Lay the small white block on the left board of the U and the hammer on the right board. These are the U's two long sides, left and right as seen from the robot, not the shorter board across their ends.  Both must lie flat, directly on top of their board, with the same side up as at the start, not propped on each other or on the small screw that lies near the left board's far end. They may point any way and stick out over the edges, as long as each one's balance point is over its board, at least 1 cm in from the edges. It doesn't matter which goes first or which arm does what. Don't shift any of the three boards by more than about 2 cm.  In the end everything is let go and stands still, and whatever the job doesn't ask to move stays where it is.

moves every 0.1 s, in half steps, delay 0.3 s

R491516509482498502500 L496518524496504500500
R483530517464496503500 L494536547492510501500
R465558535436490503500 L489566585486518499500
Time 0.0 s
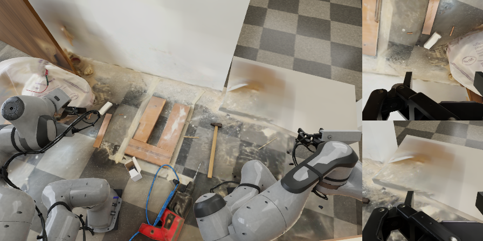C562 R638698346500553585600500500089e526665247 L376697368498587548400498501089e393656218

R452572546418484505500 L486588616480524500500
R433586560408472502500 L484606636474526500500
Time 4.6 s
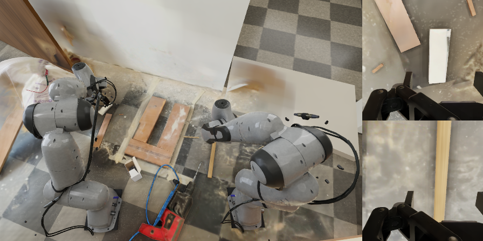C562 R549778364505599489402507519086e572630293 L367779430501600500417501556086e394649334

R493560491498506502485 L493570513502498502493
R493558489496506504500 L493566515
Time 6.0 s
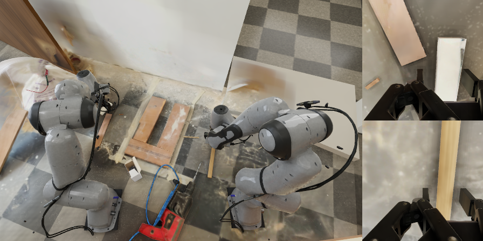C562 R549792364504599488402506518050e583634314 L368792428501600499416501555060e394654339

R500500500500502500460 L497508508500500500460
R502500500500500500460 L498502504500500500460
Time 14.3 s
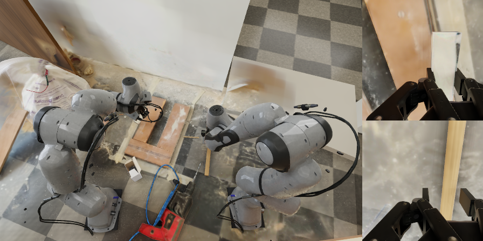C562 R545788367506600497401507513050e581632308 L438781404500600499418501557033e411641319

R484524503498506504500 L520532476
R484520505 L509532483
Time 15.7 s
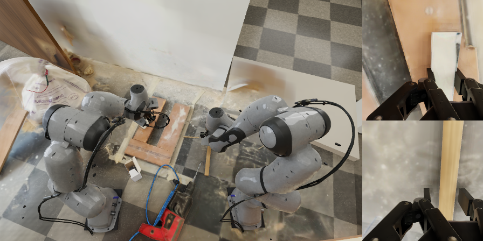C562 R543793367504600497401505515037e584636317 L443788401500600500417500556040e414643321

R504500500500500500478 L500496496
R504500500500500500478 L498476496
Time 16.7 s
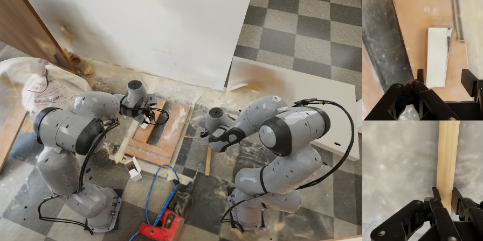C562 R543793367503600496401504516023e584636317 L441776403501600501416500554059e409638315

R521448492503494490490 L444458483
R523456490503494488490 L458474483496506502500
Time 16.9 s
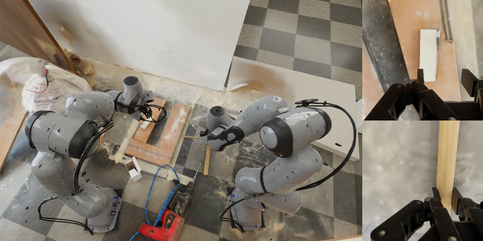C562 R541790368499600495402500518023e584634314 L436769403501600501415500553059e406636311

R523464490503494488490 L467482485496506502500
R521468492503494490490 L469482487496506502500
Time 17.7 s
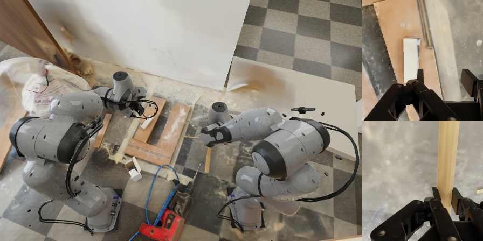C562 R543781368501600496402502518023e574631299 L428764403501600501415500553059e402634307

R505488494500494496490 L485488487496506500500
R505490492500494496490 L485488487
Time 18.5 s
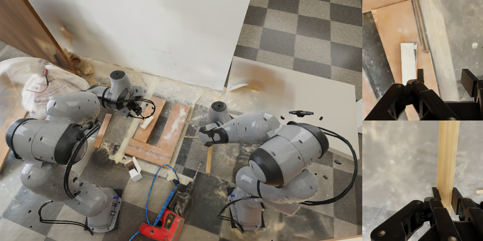C562 R543779367504600497401504516023e571630294 L425762402501600500417501555059e400633305

R498502498
R496502500
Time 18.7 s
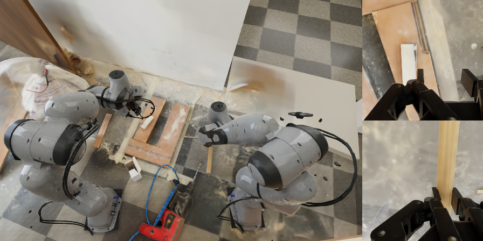C562 R544779367504600497401505515023e570630293 L425762401501600500417501555059e400633304

R496502500
hold
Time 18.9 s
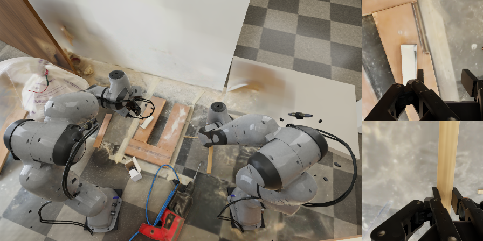C562 R544779367504600497401505515023e570630293 L425762401501600499417501555059e400633304

hold
hold
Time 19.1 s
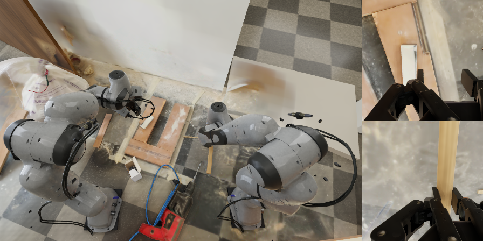C562 R544779366504600497401505515023e570630293 L425762401501600499417501555059e400633304

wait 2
R485484509
R469466519498498500490
R446456531500496500490
R428450544500494500490
R424454545502494500490
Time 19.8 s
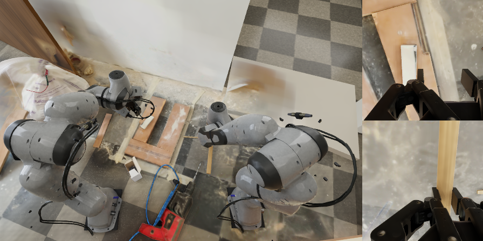C562 R542777367504600496401504515023e570630293 L425762401501600499417501555059e400633304

R418464547
R416476551500498498490
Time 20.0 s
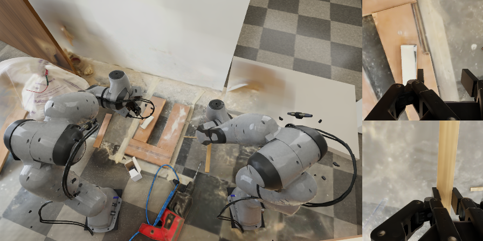C562 R537774370504600497401504513023e569630293 L425762401501600499417501555059e400633305

R412484554498498500490
R431492542494500504490 L502498504
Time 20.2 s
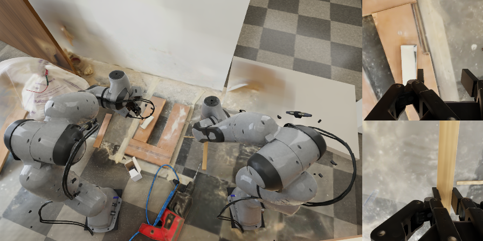C562 R531771373505600498401505510023e570630295 L425762401501600499417501555059e400633305

R428498544493502507490
R424502547494502504490
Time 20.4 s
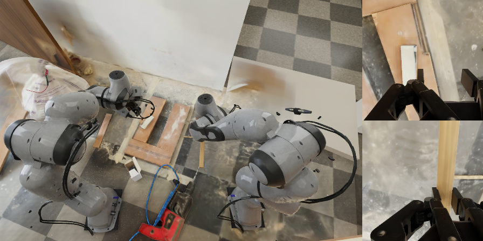C562 R527770375507600500401507509023e573631299 L425762401501600499417501555059e400633305

R412504552496500502490
R429506540
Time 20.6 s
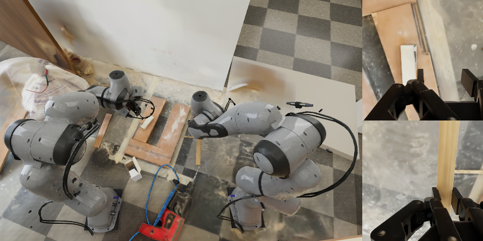C562 R522769379506600498400506508023e577632307 L425762402501600499417501555059e400633305

R427514540
R428520544496500500490
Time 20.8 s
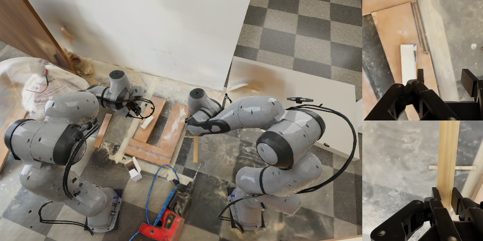C562 R518769381505600499400505507023e579634312 L425762402501600500417501555059e400633305

R418524551
R433522542
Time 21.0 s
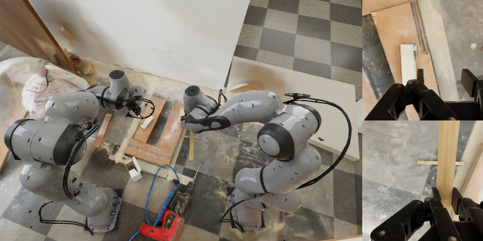C562 R511769384504600498400504506023e581637319 L425762402501600499417501555059e400633305

R435538542498500498490
R439548541
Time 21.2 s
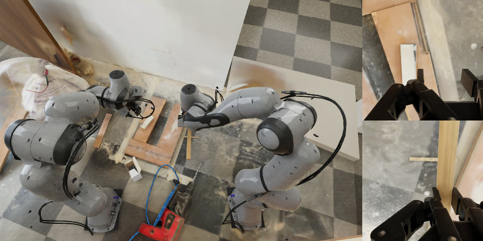C562 R507769386504600498400504505023e580639323 L425762402501600499417501555059e400633305

R441552541
R451558532500500498490
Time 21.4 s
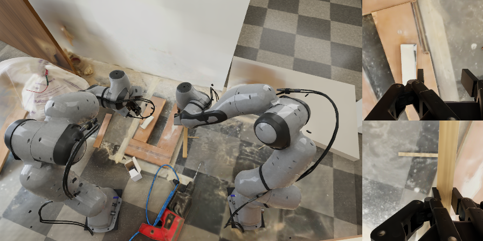C562 R503770389503600497400503504023e580642328 L425762402501600499417501555059e400633305

R462560527
R474556522
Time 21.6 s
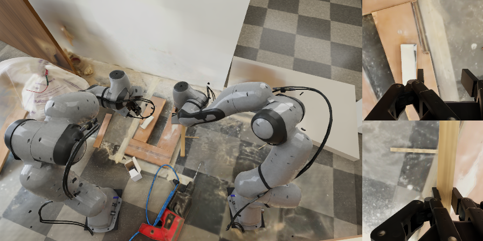C562 R498774391503600497400503503023e578646334 L425762402501600499417501555059e400633305

R481546518
R485540515
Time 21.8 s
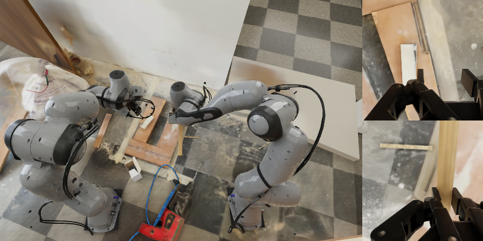C562 R495777393503600496400503502023e577650337 L425762402501600500417501555059e400633305

R489536513
R491534511504504496490
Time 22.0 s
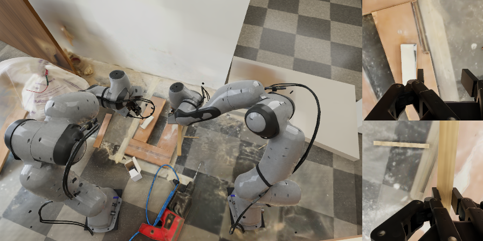C562 R495779393503600496400503502023e576651339 L425762402501600500417501555059e400633305

R491530509504504498490
R491530509
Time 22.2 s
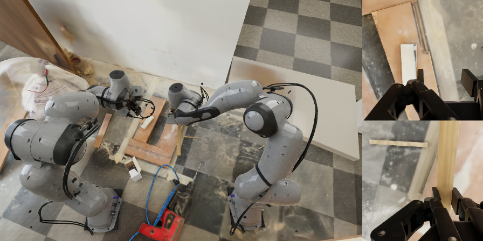C562 R494781394503600495400503502023e576653340 L425762402501600500417501555059e400633305

R493532509
R493534509
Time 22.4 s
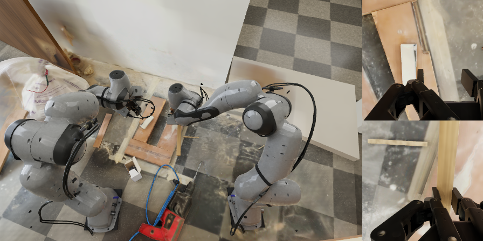C562 R494782394504600495400504502023e575653341 L425762402501600500417501555059e400633305

R491530509
R489526509
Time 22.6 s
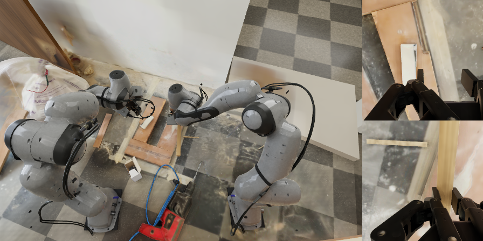C562 R494783394504600495400504503023e575654342 L425762402501600500417501555059e400633305

R489520509
R489518509
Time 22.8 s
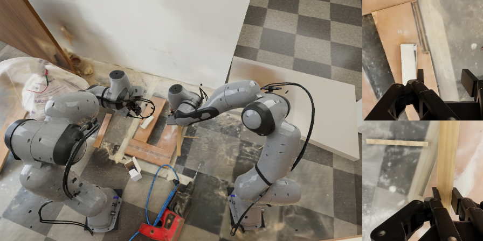C562 R495785394504600495400504503023e575655342 L425762402501600500417501555059e400633305

R491516509506502499490
R491516507506502497490
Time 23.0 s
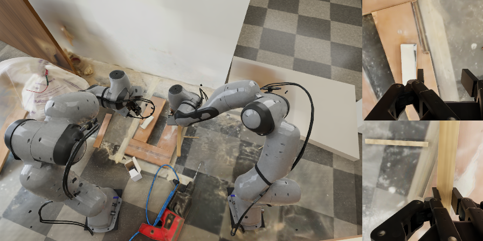C562 R495785394504600494400504503023e575655342 L425762402501600500417501555059e400633305

R490514505
R492510503
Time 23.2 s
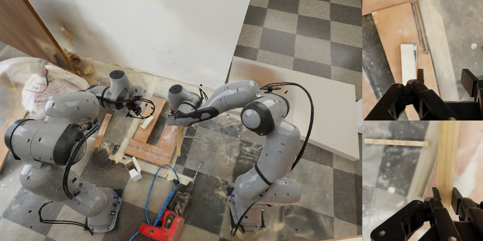C562 R494785394504600495400504503023e575655342 L425762402501600500417501555059e400633305

R496506502
hold
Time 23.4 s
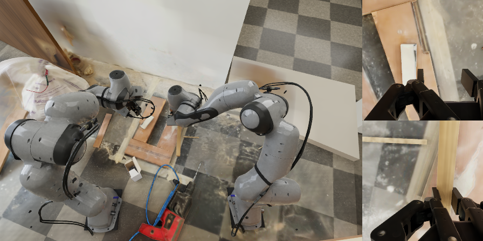C562 R494787394505600497400505503023e573656343 L425762402501600500417501555059e400633305

R502500502
hold
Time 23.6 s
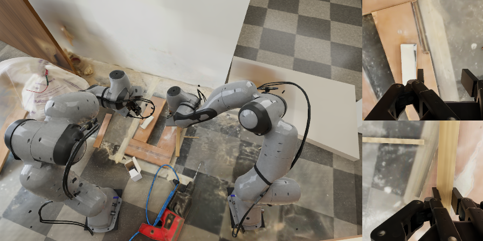C562 R493787395505600497400505504023e573656343 L425762402501600500417501555059e400633305

hold
hold
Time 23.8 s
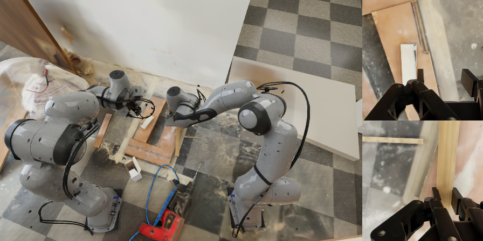C562 R493787395505600497400505504023e573656343 L425762402501600500417501555059e400633305

hold
R502500498500500500527
